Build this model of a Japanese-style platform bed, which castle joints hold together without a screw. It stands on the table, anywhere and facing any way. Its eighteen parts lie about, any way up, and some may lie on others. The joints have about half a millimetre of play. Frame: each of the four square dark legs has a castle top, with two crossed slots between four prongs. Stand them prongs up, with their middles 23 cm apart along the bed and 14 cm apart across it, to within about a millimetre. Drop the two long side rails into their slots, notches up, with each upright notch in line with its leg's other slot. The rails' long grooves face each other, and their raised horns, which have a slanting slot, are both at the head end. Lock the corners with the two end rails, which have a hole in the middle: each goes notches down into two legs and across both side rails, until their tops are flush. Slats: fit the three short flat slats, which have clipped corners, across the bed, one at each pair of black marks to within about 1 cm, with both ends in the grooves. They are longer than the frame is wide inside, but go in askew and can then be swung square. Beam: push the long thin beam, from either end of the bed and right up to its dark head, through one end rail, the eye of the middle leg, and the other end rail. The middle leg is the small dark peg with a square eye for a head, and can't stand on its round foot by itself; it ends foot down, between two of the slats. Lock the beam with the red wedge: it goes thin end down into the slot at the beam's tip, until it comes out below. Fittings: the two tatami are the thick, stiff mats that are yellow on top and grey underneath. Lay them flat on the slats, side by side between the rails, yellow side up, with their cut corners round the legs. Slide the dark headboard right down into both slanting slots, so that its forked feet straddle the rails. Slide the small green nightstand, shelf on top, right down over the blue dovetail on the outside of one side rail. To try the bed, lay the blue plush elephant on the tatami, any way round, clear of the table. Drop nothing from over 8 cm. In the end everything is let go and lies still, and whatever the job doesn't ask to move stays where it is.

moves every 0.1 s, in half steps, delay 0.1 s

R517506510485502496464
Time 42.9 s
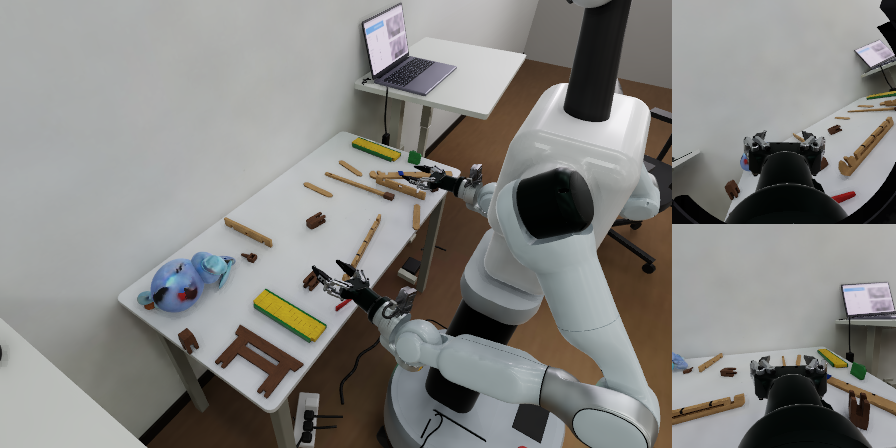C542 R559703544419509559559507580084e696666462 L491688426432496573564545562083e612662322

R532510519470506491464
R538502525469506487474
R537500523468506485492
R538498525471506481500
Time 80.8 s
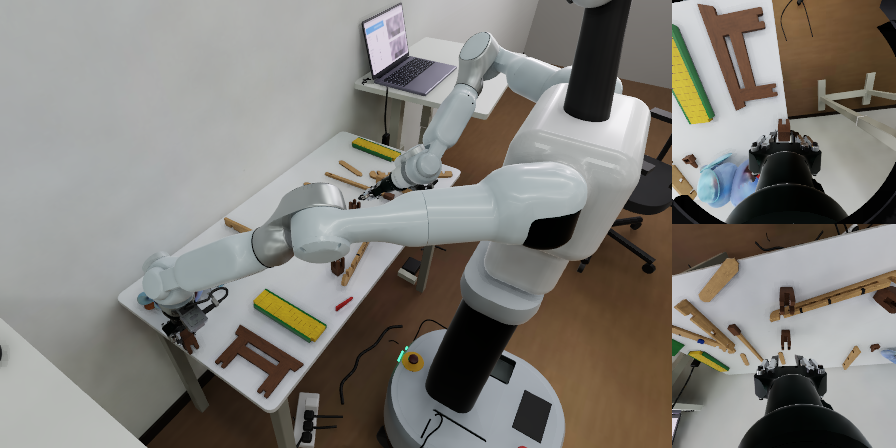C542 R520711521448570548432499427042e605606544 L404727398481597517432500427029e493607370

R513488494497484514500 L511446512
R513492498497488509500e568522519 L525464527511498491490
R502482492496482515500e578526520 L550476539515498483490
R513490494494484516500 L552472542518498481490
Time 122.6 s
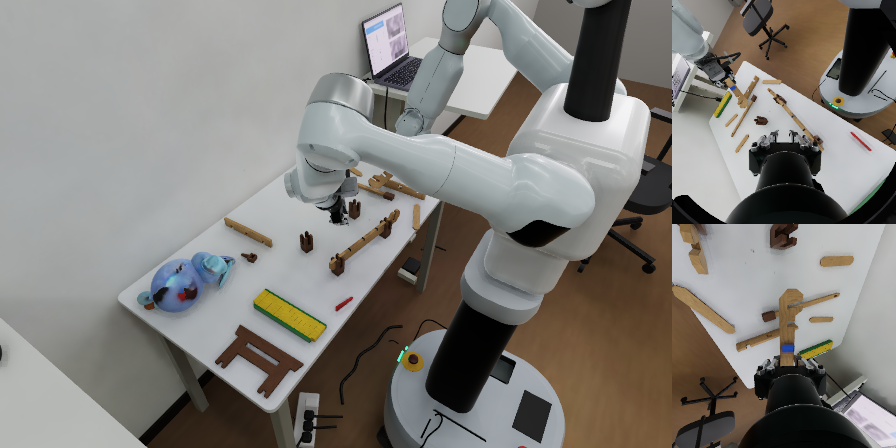C542 R558709566502579561428458556034e579562515 L506695476527582550508550414026e499568377

R480476460513462501490e500490493
R479476461514462503490e506492501
R484478462511464505490
R488478460509464503490
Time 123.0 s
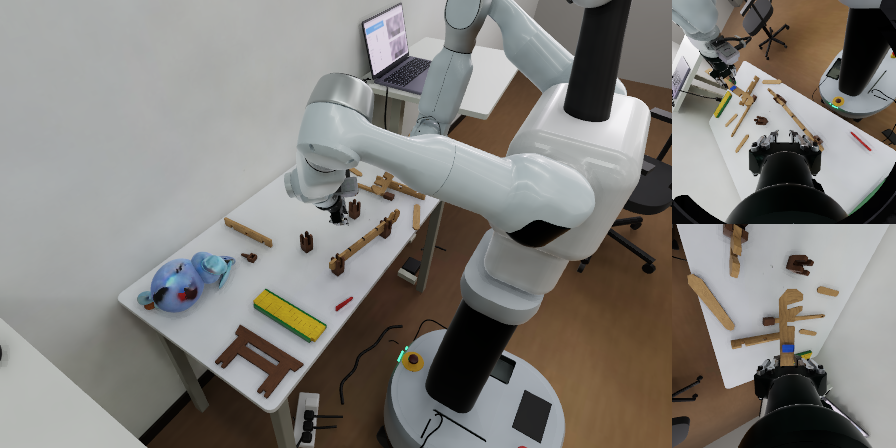C542 R553704559485573567418453533034e578560512 L506695476527582550508550414026e499568377

R487476463511464502490
R485476464511462502490
R485478464509462503490e506498506
R485478464508462504490e512500514
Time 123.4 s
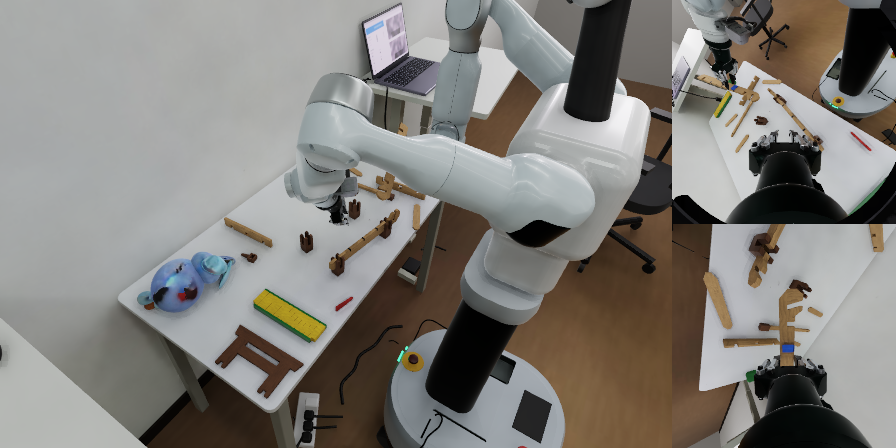C542 R548699550462566565414449503034e577559510 L506695476527582550508550414026e499568377

R487484466506464506490
R489488469506464506490
R489496466505462504490
R491500465504462502490e505514518
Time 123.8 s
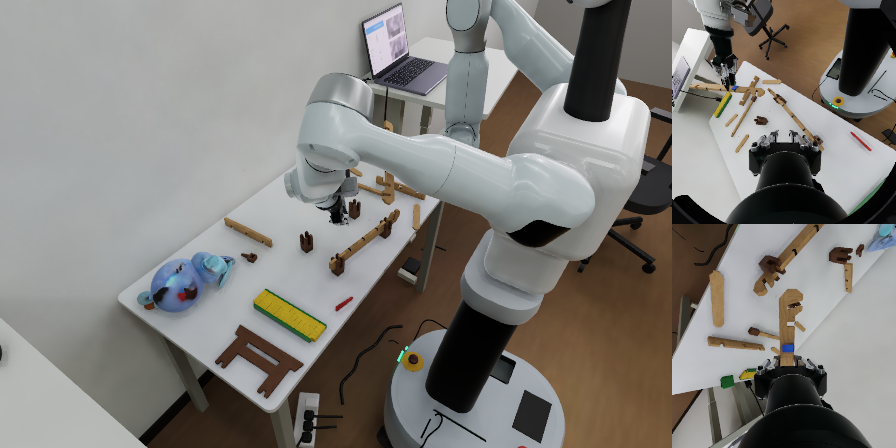C542 R544696542442561554420445477034e578559512 L506695476527582550508550414026e499568377

R489500466502462503490e512514525
R489500469501464504490
R490504471501464504490
R486506468502462503490e508518523
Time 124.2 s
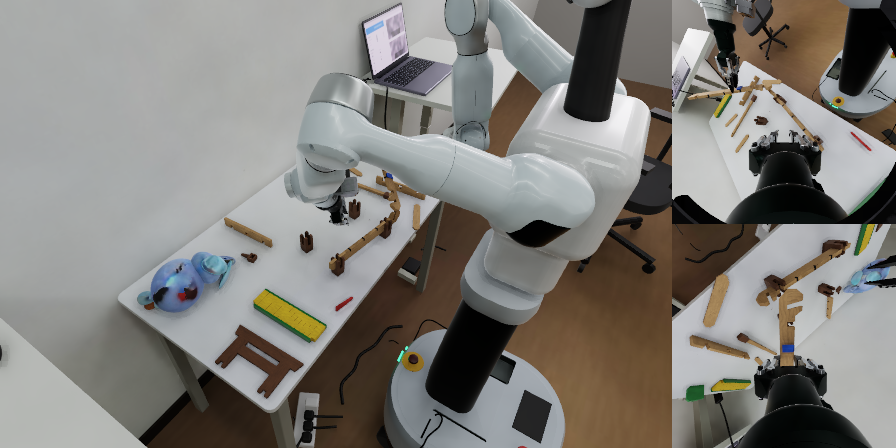C542 R540695534427558536431442455034e579562514 L506695476527582550508550414026e499568377

R484508470502462503490e516516530
R485508474499464506490
R484510472498464504490
R484512470497462502490e511514519
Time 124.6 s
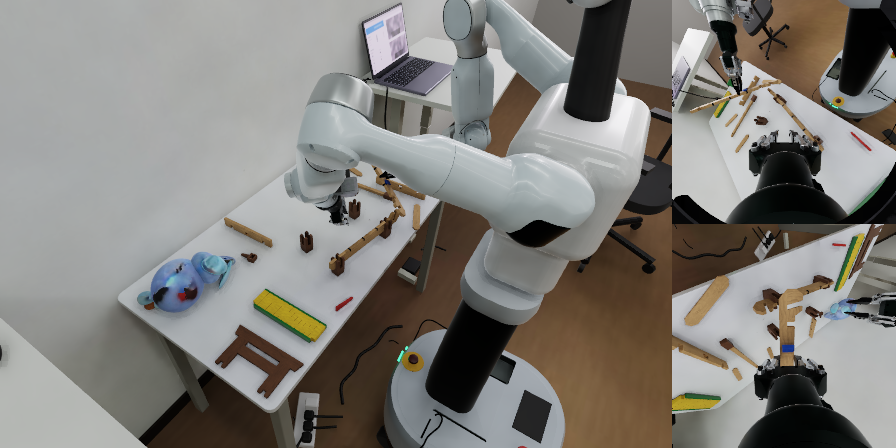C542 R536696526419556517447440440034e579565517 L506695476527582550508550414026e499568377

R482510466497460502490e518510527
R482508476495466503490
R482510473495464503490
R480510467496462501490e508514516
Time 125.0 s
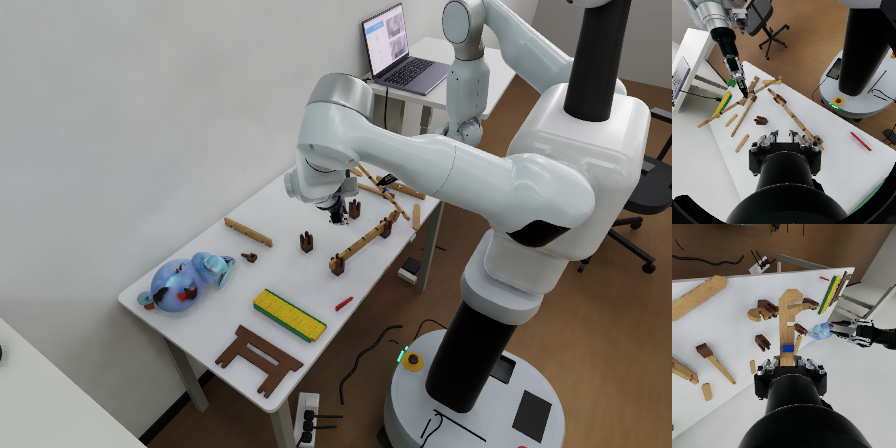C542 R533698518417555492466437430034e580567519 L506695476527582550508550414026e499568377

R482512466496462501490e517510522
R475504471492464503490
R476508468491462501490
R478510464492462498490e506520516
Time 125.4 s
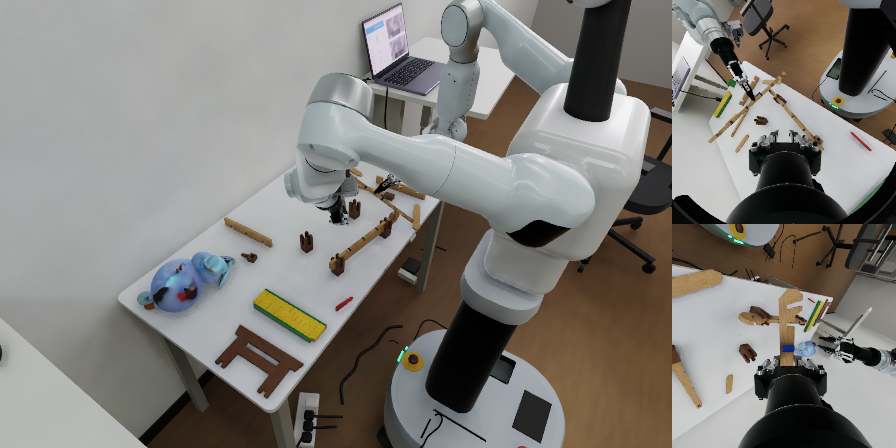C542 R528700508423553463488432428034e581570522 L506695476527582550508550414026e499568377

R479512461493462497490e513522523
R475506466492464498490
R475508466491464497490
R476512461491462497490e496542512
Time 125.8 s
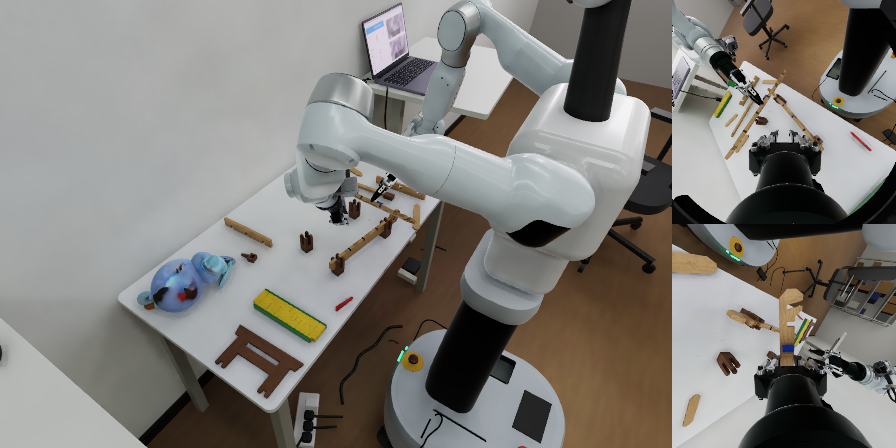C542 R525701500436551443503428431034e580574523 L506695476527582550508550414026e499568377

R475514456489462495490e502548518
R473510463487466495490
R475510466489468495490
R480514467493470493490e489552502
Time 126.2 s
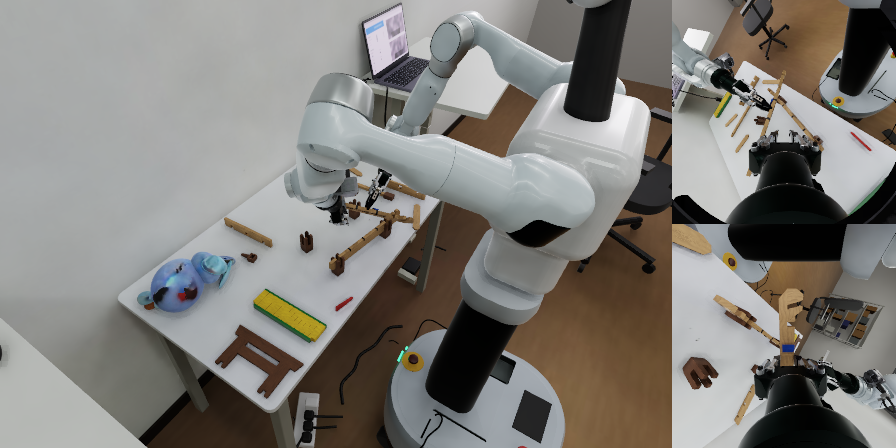C542 R521703491458547422518421442034e578584524 L506695476527582550508550414026e499568377

R484512470494476494490e502546511
R485504488496490501490
R493506493498492497490
R496506491497488495490e509528513
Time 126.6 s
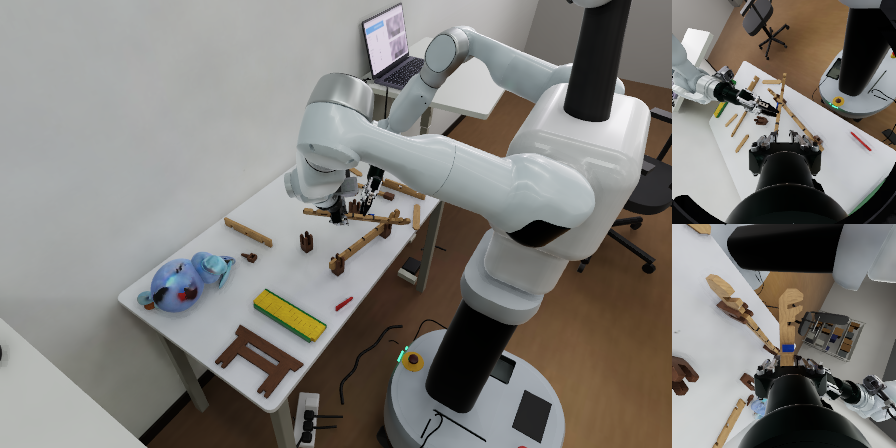C542 R518704485471545416523418448034e577591525 L506695476527582550508550414026e499568377

R491506487498488497490e514532517
R487502492496492498490
R493504493496492498490
R492506488498490497490e504534507
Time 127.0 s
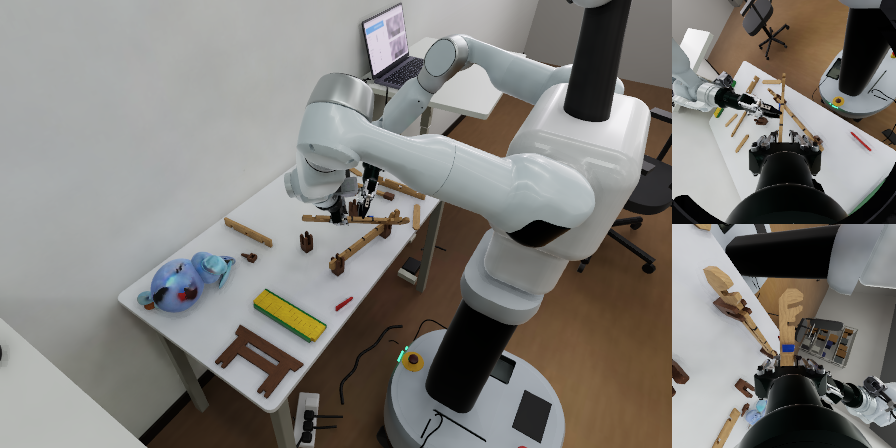C542 R517705483479544413524416452034e577597526 L506695476527582550508550414026e499568377

R495508489498492497490e513532513
R492500498
R499502506
R501502504
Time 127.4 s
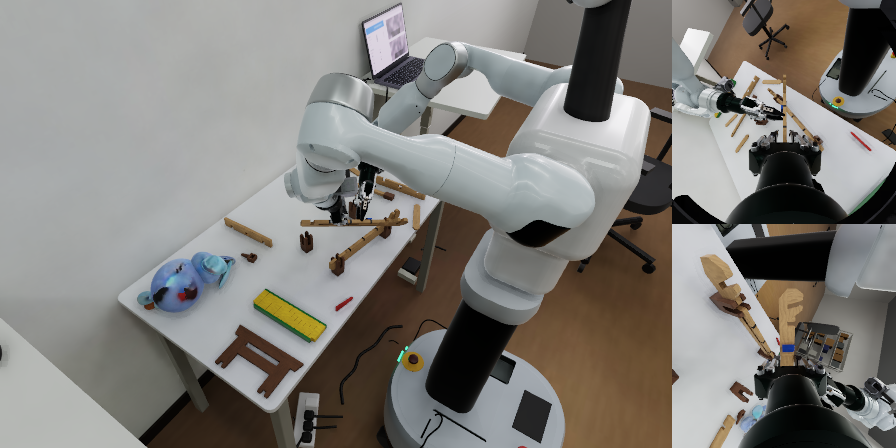C542 R516705480484543411525415454034e578601527 L506695476527582550508550414026e499568377

R501502504
R501502504
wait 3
L503516508
L507528514
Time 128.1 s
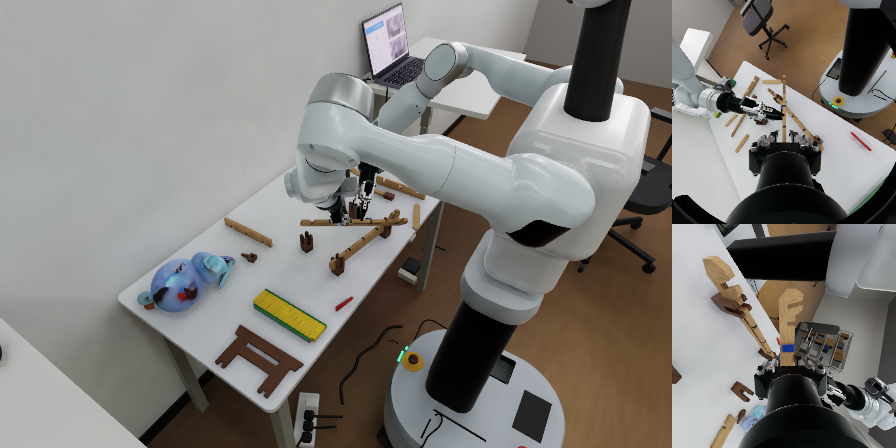C542 R516706481484543411525415454034e578601527 L506696476527582550508550414026e499568378

L510528515
L509522513
L506520513
L507518510
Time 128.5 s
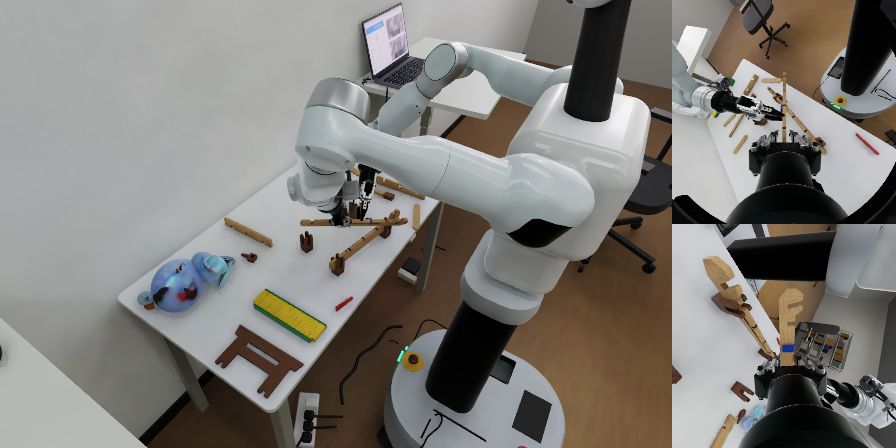C542 R516706481484543411525415454034e578601527 L507700479527582550508550414026e498571381

L506514508
L504510507
L504512507
L506514508
